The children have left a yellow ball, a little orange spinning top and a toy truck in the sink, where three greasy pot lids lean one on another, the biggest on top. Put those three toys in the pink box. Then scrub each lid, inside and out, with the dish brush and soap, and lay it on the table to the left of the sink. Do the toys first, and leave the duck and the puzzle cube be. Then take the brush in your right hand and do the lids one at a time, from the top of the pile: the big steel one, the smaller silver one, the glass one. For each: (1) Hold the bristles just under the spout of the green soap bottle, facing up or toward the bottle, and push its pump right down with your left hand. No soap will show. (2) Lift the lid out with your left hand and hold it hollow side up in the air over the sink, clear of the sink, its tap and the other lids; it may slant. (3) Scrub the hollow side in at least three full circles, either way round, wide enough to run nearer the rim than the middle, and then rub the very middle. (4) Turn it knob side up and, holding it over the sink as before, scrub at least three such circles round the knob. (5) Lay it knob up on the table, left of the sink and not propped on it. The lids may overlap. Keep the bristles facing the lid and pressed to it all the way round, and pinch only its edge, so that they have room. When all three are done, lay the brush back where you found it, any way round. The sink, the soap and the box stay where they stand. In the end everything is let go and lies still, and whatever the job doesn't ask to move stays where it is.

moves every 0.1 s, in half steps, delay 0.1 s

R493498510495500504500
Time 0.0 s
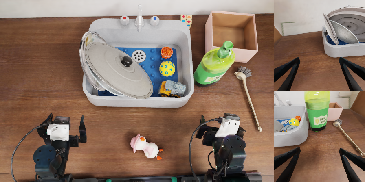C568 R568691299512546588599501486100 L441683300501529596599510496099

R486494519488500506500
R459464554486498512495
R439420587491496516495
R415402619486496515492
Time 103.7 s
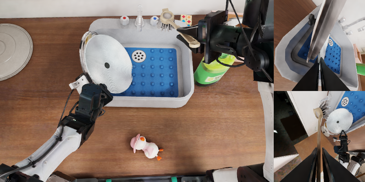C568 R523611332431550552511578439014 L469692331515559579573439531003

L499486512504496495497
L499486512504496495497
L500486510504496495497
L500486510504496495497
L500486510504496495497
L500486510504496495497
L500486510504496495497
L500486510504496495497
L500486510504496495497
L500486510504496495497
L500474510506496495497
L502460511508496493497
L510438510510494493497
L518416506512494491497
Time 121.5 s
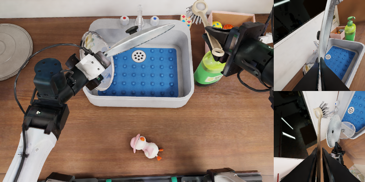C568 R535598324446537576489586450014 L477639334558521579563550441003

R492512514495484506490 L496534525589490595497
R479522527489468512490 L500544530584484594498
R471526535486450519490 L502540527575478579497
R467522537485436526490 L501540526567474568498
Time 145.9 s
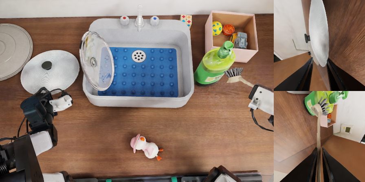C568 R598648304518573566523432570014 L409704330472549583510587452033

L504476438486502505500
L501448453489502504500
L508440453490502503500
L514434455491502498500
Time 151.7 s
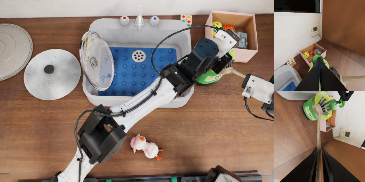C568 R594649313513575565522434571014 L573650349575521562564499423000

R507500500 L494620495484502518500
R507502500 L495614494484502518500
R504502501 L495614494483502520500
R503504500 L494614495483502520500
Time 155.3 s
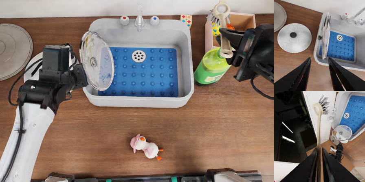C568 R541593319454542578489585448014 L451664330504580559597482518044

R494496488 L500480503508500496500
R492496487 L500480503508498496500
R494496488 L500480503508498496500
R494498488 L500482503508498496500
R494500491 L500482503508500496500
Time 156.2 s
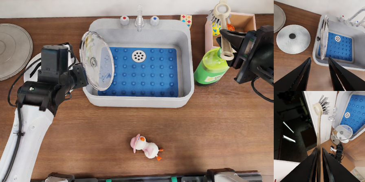C568 R541593318454540579488585449014 L452662331506579561597480516044

L497496500
L497498500
hold
hold
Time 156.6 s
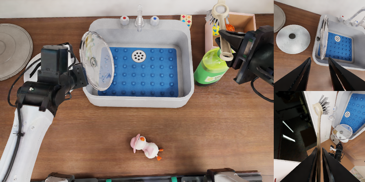C568 R540593318453540578489585449014 L452662331507579562597479516044

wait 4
L500506507
L502514514
L506530525499498502491
L510552533494498501491
L512570534490498503492
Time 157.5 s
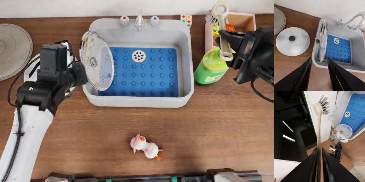C568 R540593318453540578489586449014 L452661334507576565596478516038

L513580530488500503500
L508578519488500503500
L508578513486500505500
L507572508486500505500
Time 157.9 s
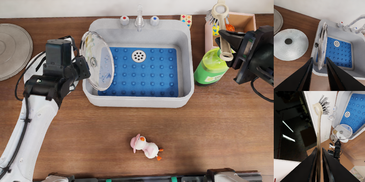C568 R540593318453540578489586449014 L453666340507575566596476517033

L505568506486500505500
L504562501486500505500
L504558498486502505500
L505554494486502505467
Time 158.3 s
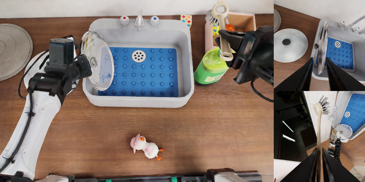C568 R540593318453540578489586449014 L453669343507575566596476517033

L503552492488502506467
L504550491489502504490
L506550492489500502494
L506550492489500502494
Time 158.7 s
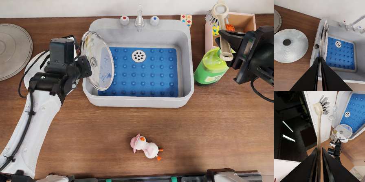C568 R540593318453540578489586449013 L453669343506575566596478517007

L506548492487500500494
L511532496490498500494
L513514500493498500494
L520494500494498501494
L524476501494498501494
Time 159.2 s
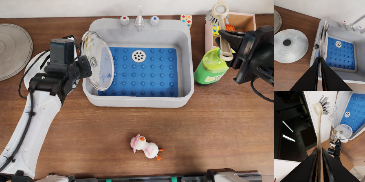C568 R540593318453540578489586449013 L453669343505575565596479516007

L533450500496498495494
L536426499500500487495
L544402488507502465495
L554382478515502444495
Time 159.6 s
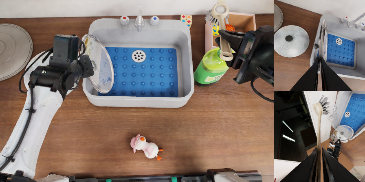C568 R540593318453540578489586449013 L455666340504581559596480520006

L567396458508500420495
L570406440501500406495
R486520509494492501490 L571408449498496400495
R470538517489482502490 L578420454493498400495
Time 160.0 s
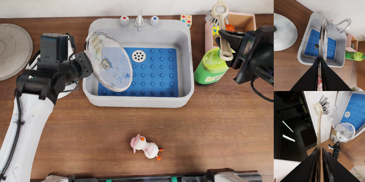C568 R540593318452541578489585449013 L462655334530575560583449523006

R440556530488462503490 L595430471490500400495
R415562533489444504490 L603434480488504400495
R403564535491436506490 L600440493489506412495
R403560532492436507490 L595448497491510423495
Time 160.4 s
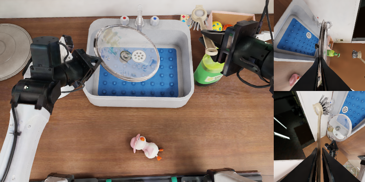C568 R532603325440546566497581442013 L473647335557554562550418527006

R432536527495458506490 L568458499499510449495
R462514521498480503490 L539472502506510472495
R484496505500492503490 L521484498505508486495
R490484497505494504490 L516490495503508492495
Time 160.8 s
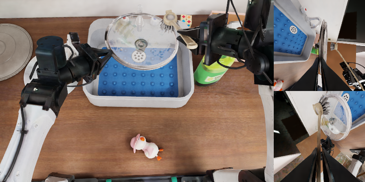C568 R523612332429548551507577437013 L481641337568538563529407524006

R492478494506496502490 L516492492502508494495
R493480492506496502490 L516492492504510495495
R493480492506496502490 L516492492504510495495
R493480492506496502490 L516490492504510495495
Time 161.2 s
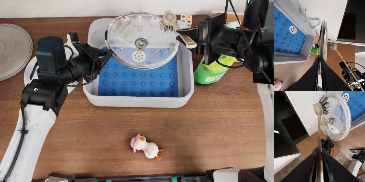C568 R523612332428548551507577437013 L481641337568537563528407525006

R493480492506496502490 L515492494502508497495
R495486494 L511496496502506497495
R497492498 L508496496
R498496499 L504500498
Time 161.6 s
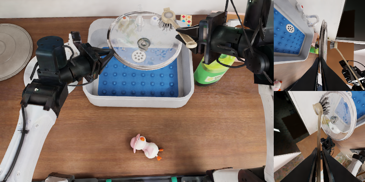C568 R522610331427546551507579439013 L482640337571535562527406522006

hold
hold
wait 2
L482486501510500513495
L463472499519502524495
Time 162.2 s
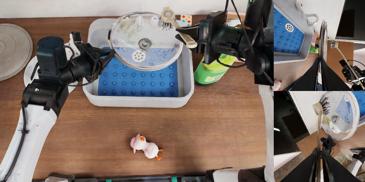C568 R522609331427546551507579439014 L483640336571535561527406522006

L428482499517506553495
L399476504519508577495
L389478524521514588495
L390490540517518593495
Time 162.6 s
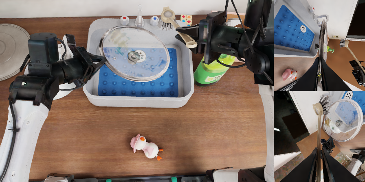C568 R522609331427546551507579439014 L474644332563556554549418528006

L401504561513526592495
L410510570510532593495
L425512579510540590495
L438512579508546589495
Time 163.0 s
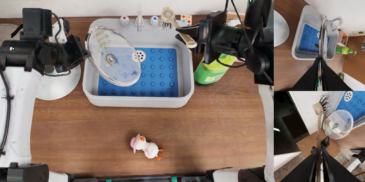C568 R522609331427546551507579439014 L461647340540580545582447521006

L447518567506542578495
L456526552502538567495
L459540521499522542495
L462548501498508519495
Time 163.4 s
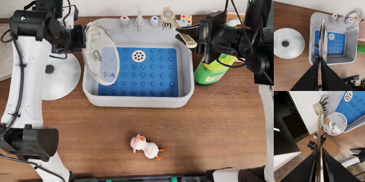C568 R522609331427546551507579439014 L456653350521590539597476504006

L464548495500500507495
L463538482
L462504484506496502495
L462490487508496506495
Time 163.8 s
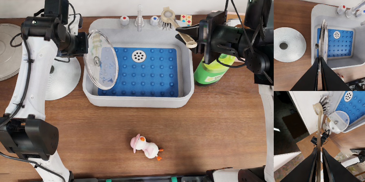C568 R522609331427546551507579439014 L454666352519592535598480501006

L462484487507496508495
L464484491506496509495
L464482491506496509519
L464480491506496512519
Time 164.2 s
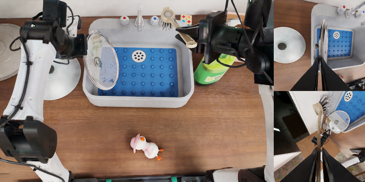C568 R522609331427546551507579439014 L454666352520591536598478501008

L465482486504496511513
L468490486502498511500
L474500488497498510500
L483510490495498506500
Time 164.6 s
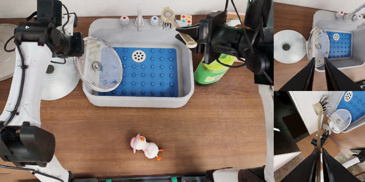C568 R522609331427546551507579439014 L451663352518590541598480500023

L492518494494498505500
L496520499494496505500
L505528506492496507500
L512540511491494508500
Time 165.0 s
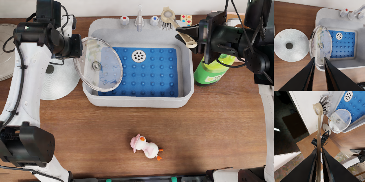C568 R522609331427546551507579439014 L449664351515591539599483502023

L519540512492496504500
L528542513491500498500
L526538512491500496500
L522536511491500496500
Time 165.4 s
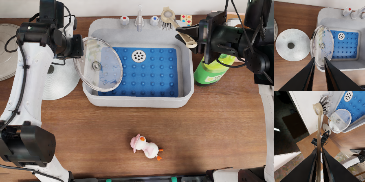C568 R522609331427546551507579439014 L449665351511591539599486503023

L520532510492500497500
L520528510494500495500
L520528510494500495500
L520528510494500495500
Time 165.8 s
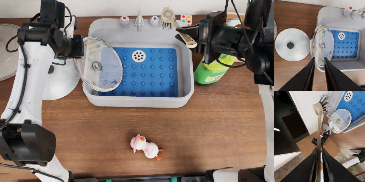C568 R522609331427546551507579439014 L449666351511592538599486503023

L517524508
L511514506
L506502502
hold
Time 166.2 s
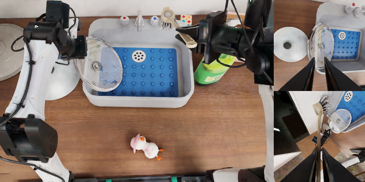C568 R522609331427546551507579439014 L451669352512593536599486504023

hold
hold
hold
hold
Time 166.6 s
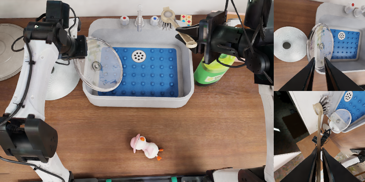C568 R522609331427546551507579439014 L451669352513593536599485504023

hold
L496486489503498492500
L491472478506494485500
L485474454507490465505
L477464435511486448505
L460462427516480439507
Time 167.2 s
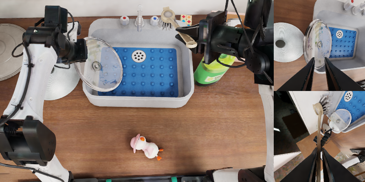C568 R522609331427546551507579439014 L452672349521591535597475506027

L458470426517480438505
L465488446510486460500
L471502468506490482500
L485496486506496495500
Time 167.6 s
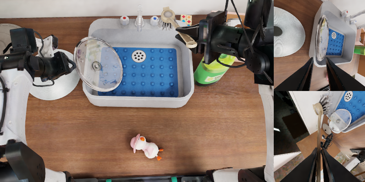C568 R522609331427546551507579439014 L444672340538582543586452515032

L488488489506496499500
L490478493507498500500
L490476493507498500500
L490476493507498500500
